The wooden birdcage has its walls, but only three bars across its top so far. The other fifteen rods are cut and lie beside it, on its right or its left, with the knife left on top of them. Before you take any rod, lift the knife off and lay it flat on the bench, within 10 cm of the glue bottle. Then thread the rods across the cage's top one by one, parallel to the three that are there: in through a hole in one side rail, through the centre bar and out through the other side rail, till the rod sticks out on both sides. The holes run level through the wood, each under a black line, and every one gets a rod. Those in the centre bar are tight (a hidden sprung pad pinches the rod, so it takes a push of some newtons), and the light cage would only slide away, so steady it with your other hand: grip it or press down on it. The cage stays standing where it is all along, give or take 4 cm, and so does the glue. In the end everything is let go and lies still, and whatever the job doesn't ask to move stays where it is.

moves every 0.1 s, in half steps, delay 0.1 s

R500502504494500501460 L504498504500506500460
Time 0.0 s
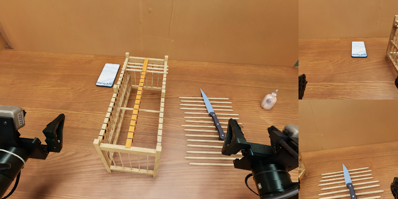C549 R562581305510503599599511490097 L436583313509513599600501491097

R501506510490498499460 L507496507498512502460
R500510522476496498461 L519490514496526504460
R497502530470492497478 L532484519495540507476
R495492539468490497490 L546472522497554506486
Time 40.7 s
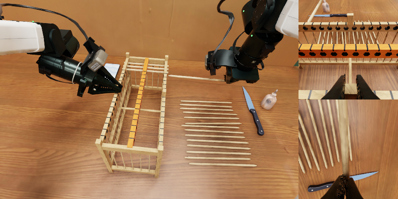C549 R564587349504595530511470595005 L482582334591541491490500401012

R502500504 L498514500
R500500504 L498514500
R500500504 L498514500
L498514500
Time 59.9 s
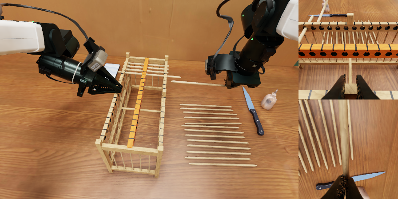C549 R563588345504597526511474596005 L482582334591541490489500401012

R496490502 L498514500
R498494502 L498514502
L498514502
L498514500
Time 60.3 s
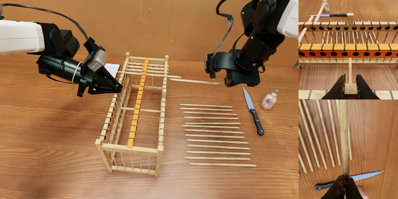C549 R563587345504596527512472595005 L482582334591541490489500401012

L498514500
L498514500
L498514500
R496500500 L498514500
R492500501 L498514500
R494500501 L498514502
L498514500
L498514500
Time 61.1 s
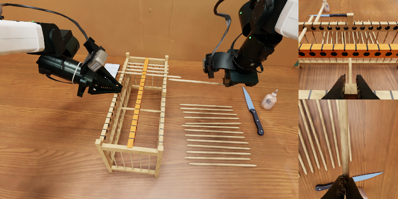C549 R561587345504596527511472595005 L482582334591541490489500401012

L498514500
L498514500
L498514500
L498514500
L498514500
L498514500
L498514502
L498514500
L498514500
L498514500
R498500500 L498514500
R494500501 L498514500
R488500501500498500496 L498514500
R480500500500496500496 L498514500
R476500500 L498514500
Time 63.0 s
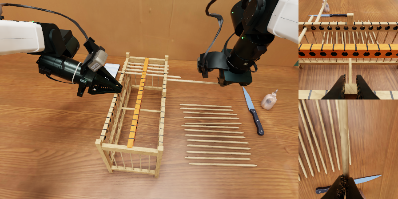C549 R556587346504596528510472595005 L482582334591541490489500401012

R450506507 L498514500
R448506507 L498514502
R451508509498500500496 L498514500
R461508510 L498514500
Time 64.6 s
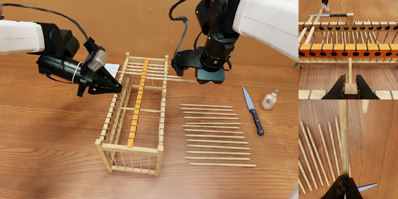C549 R542586347507595529511470595005 L482582334591541490489500401012

R485512507496496504496 L498514500
R485512507496496504496 L498514500
R485512507496496504496 L498514502
R485510507496496504496 L498514502
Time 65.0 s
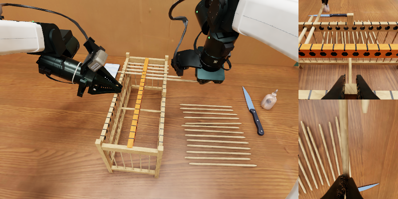C549 R542586347507596529511471595004 L482582334591541490489500401012

R488510503 L498514500
R494506501 L498514500
R496506498 L498514502
R496504498 L498514502
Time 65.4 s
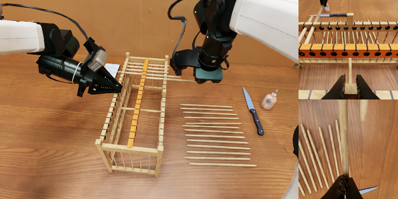C549 R541587348505596528510472595005 L482582334591541490489500401012

R496504498 L498514500
R498504498 L498514500
L498514500
L498514500
L498514500
R490502499 L498514502
R484502499 L498514500
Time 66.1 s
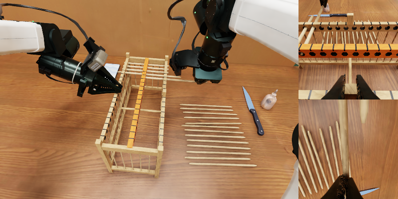C549 R540587348505596528511472595005 L482582334591541490489500401012

R470502501500498502496 L498514500
R464498503502498502496 L498514500
R458498504 L498514500
R454498504 L498514500
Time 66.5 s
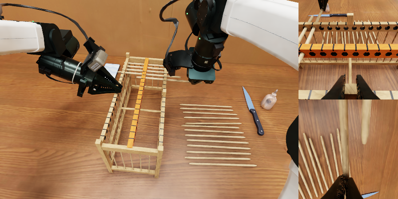C549 R534588348504596528510471595005 L482582334591541490489500401012

R454498504 L498514500
R456496504 L498514500
R458496502 L498514500
R458496502 L498514500
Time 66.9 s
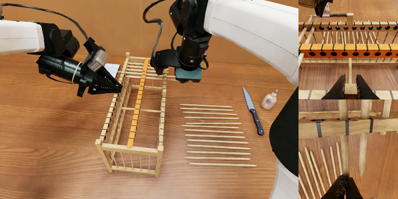C549 R525588350504596529509471595005 L482582334591541490489500401012

R458496502 L498514500
R456498502 L498514500
R462498501 L498514500
R470498501 L498514502
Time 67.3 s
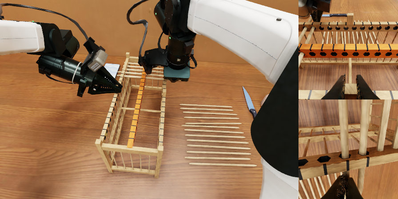C549 R519587350504596529509471595005 L482582334591541490489500401012

R484498501 L498514502
R490498501 L498514502
R508498499498500502514 L498514500
R526496496498500502510 L498514500
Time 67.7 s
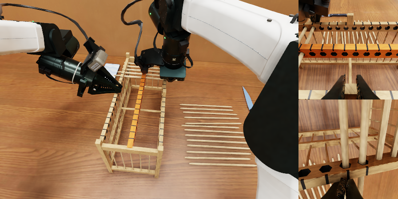C549 R518587350505596529509471595007 L482582334591541490489500401012

R554498493498500500506 L498514502
R581500491 L498514502
R601492487498500496500 L498514500
R585472490 L498514500
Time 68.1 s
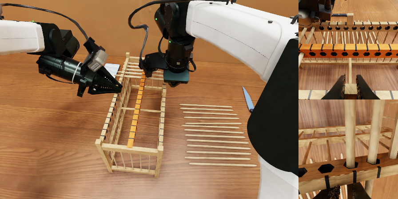C549 R524592349504597524510476597014 L482582334591541490489500401012

R584476498504498496500 L498514502
R589492502500496496500 L498514502
R597510501496496496500 L498514500
R587506502 L498514500
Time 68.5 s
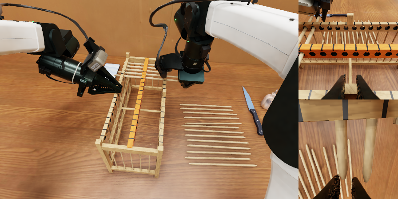C549 R534593350503597522510478597014 L482582334591541490489500401012

R584514500494496497500 L498514502
R587524502490496497500 L498514500
R593538504488494497500 L498514502
R583534503488496495500 L498514500
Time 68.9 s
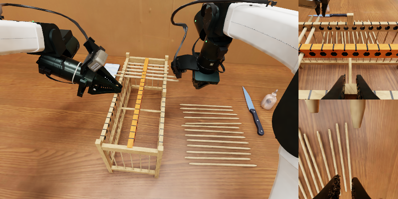C549 R545597352501598518510482598014 L482582334591541490489500401012

R583530505489494495500 L498514502
R585526508492494497500 L498514502
R593528512490494497500 L498514502
R581518509492496497500 L498514502
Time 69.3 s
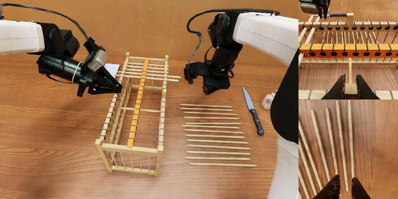C549 R555605354500599512509488599014 L482582334591541490489500401012

R583520509492496497500 L498514500
R587520508492494497500 L498514500
R593528510490494497500 L498514500
R583520503492496497500 L498514502
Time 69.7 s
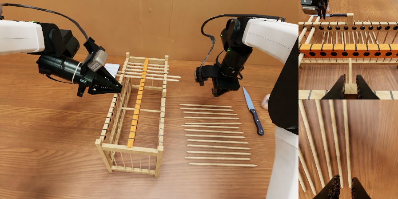C549 R566612356499600506508494600014 L482582334591541490489500401012

R572526501494496497500 L498514500
R560526501496496496500 L498514500
R554530501496496496500 L498514502
R550528497496496496500 L498514502
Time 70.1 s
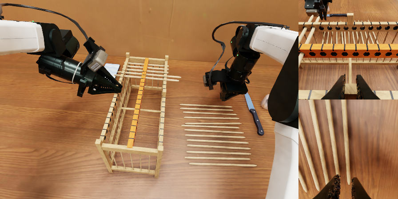C549 R571617356498600501507499600014 L482582334591541490489500401012

R548520502497498494500 L498514502
R546508502 L498514502
R542506500 L498514500
R536504501501500494500 L498514500
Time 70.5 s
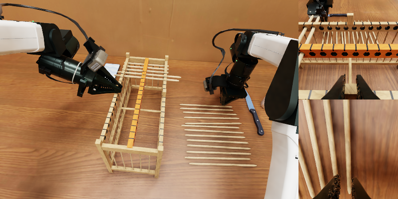C549 R573622357498600500506500600014 L482582334591541490489500401012

R536508495 L498514502
R535514491 L498514502
R533516489 L498514502
R533518483495500494500 L498514500
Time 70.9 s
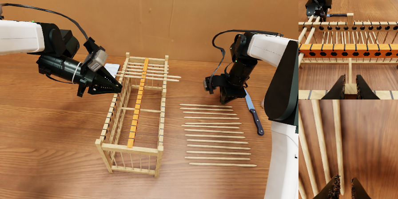C549 R574622359498600503505497600014 L482582334591541490489500401012

R532516479493500495500 L498514502
R532512479494500497500 L498514502
R532508481493502495500 L498514502
R532508481493502495500 L498514502
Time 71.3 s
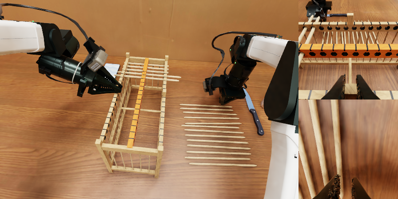C549 R574624358498600503505497600014 L482582334591541490489500401012

R530508481493502495500 L498514502
R530504481495502494500 L498514500
R529504483496502496500 L498514500
R521500488 L498514502
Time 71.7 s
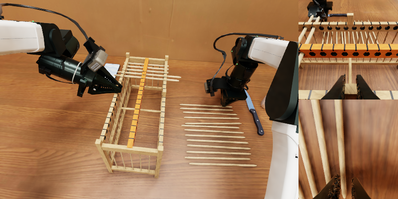C549 R576625357498600501506499600014 L482582334591541490489500401012

R512496497 L498514500
R502496500 L498514500
R500496500 L498514502
R500496500 L498514502
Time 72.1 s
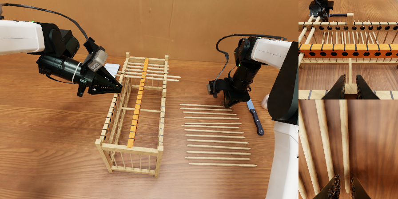C549 R578625356500600500506500600014 L482582334591541490489500401012

R500496500 L498514500
R500496500 L498514502
R500494502 L498514502
R500494502 L498514500
R500494502 L498514502
R500494504 L498514502
R500494502 L498514502
R500500504 L498514502
R500506504 L498514502
R500508502 L498514502
R500514502498500500500 L498514502
R500518500 L498514502
R500518500 L498514500
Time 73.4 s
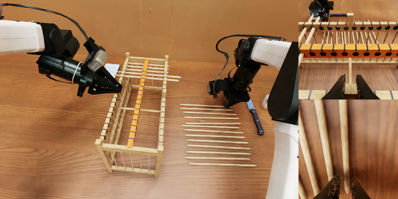C549 R578626356500600501506499600014 L482582334591541490489500401012

R500518500 L498514500
R500518498 L498514500
R500518500 L498514502
R500518498 L498514502
R500518498 L498514500
R500514498 L498514502
R500508498 L498514502
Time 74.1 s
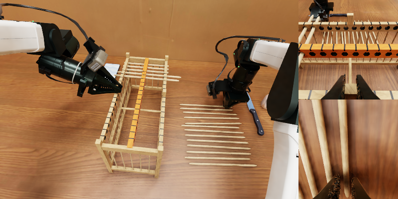C549 R578627356499600500506501600014 L482582334591541490489500401012

L498514502
L498514502
L498514502
L498514500
L498514500
L498514502
R500500500500500500486 L498514500
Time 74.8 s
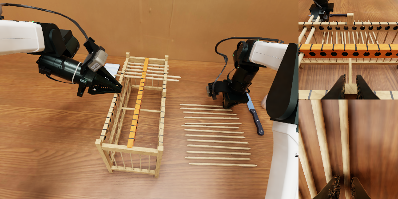C549 R578628356499600499506501600014 L482582334591541490489500401012

R500500500500500500486 L498514500
L498514500
L498514502
L498514502
R501480506504500498496 L498514502
R501458512510500497496 L498514502
R503436516516500497496 L498514502
R506414520522500496496 L498514502
R500388502522502496496 L498514502
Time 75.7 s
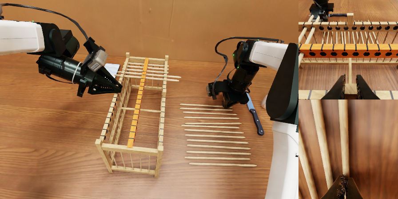C549 R578626357500600501506499600005 L482582334591541490489500401012

R494372480520502496496 L498514500
R490362455518504498496 L498514502
R486358437516506499496 L498514502
R484358429514508501496 L498514502
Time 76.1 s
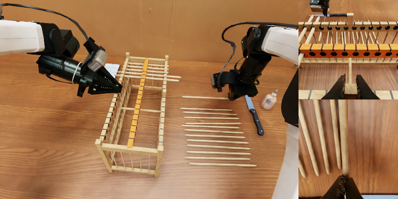C549 R577606350502600509506491599005 L482582334591541490489500401012

R482360429514508501496 L498514502
R471386444514508501496 L498514500
R462410457516508503496 L498514500
R451444474514508503496 L498514502
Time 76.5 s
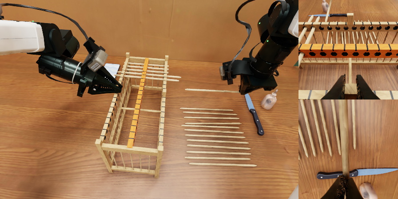C549 R575591343503599515508485598005 L482582334591541490489500401012

R444466485510506503496 L498514500
R447476491508504501496 L498514502
R465478495508506501496 L498514500
R474474496510506501496 L498514502
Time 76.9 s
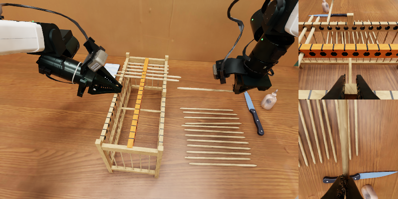C549 R567591341502599516508484598005 L482582334591541490489500401012

R476470498512506501496 L498514502
R474470496512506501496 L498514500
R478470496510506501496 L498514502
R480472496508506499496 L498514502
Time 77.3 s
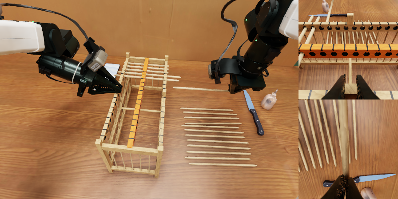C549 R565590341502598517509482598005 L482582334591541490489500401012

R478472498508506499496 L498514502
R474472498510506499496 L498514502
R480472498510506501496 L498514502
R488472495508504501496 L498514502
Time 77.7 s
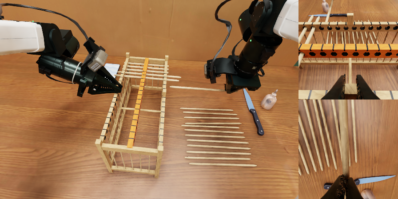C549 R562590342503598518510482598005 L482582334591541490489500401012

R493472495508504501496 L498514502
R493472495508504501496 L498514500
R493472495508504501496 L498514500
R493472495508504501496 L498514500
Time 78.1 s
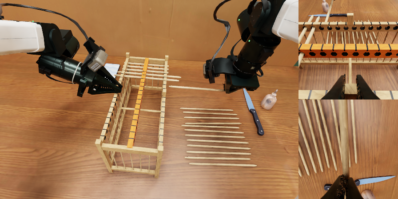C549 R562590342503598518511481598005 L482582334591541490489500401012

R494476497508502499496 L498514502
R494486499 L498514502
R496498498 L498514502
L498514502
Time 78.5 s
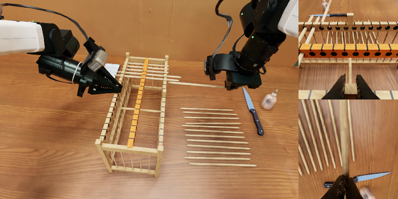C549 R561587341503598522512478597005 L482582334591541490489500401012

L498514500
L498514500
L498514502
L498514502
L498514500
R496500500 L498514500
R490500501500496500496 L498514502
R484500501 L498514502
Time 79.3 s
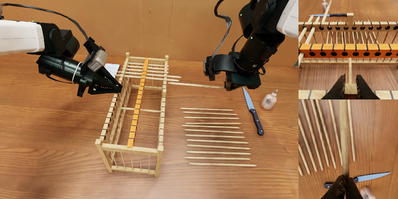C549 R561587341503598522512478597005 L482582334591541490489500401012

R480500502 L498514500
R478500502 L498514500
R470502503 L498514500
R462502503 L498514502
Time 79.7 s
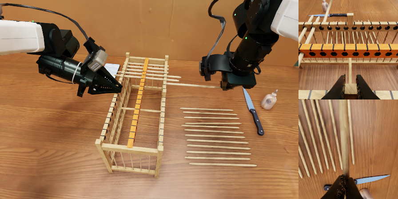C549 R557587342503597522511477597005 L482582334591541490489500401012

R454504504 L498514502
R454506506 L498514502
R454506506 L498514502
R455506508 L498514500
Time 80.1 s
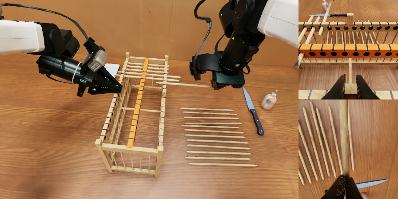C549 R550587342504597523511476597005 L482582334591541490489500401012

R467506509 L498514502
R469508509 L498514500
R469508509494498503496 L498514502
R469508511494496503496 L498514502
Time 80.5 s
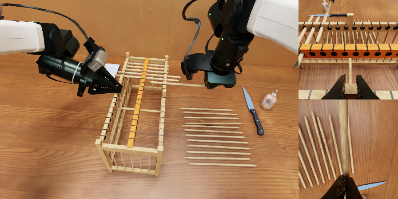C549 R546586342505597524511475596005 L482582334591541490489500401012

R475508510 L498514502
R479508510 L498514500
R479508510 L498514502
R475508510 L498514502
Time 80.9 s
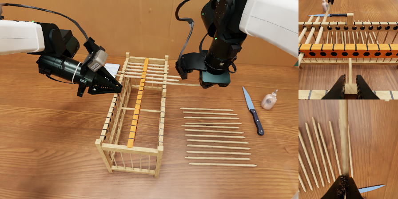C549 R543586343505597524510476596005 L482582334591541490489500401012

R475506508 L498514502
R481506508 L498514502
R487508507 L498514502
R489508507 L498514502
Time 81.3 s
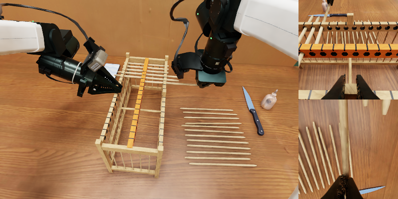C549 R541586343505597524510476596005 L482582334591541490489500401012

R489508507 L498514500
R489508507 L498514500
R489508507 L498514502
R489508507 L498514502
R490508505 L498514502
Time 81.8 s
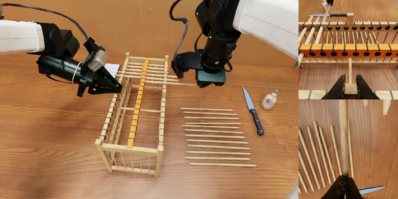C549 R541586343505597522510477597005 L482582334591541490489500401012

R490508503 L498514500
R492508501 L498514500
R494508501 L498514502
R494506501 L498514502
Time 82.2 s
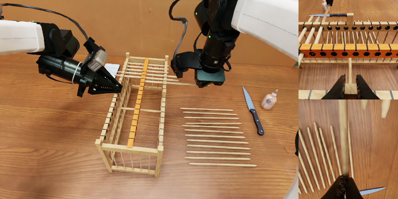C549 R541587344504597522510478597005 L482582334591541490489500401012

R496506500 L498514502
R496504500 L498514502
L498514500
L498514502
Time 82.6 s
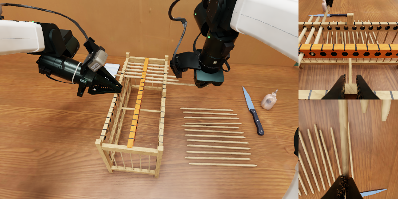C549 R540587344504598522510478597005 L482582334591541490489500401012

L498514502
R504500498 L498514502
R504500498 L498514502
R504500498 L498514502
R504500498 L498514502
R504500498 L498514500
L498512500
R496500498 L498514500
R488500499 L498514502
R472502501500498502496 L498514502
R460502504500498504496 L498514502
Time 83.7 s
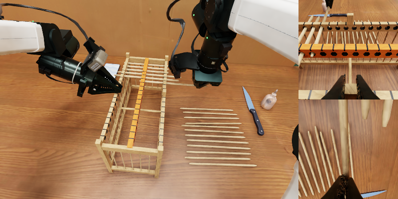C549 R538588344503598522510478597004 L482582334591541490489500401012

R452502506 L498514500
R444502507 L498514500
R442500505 L498514502
R442500503 L498514500
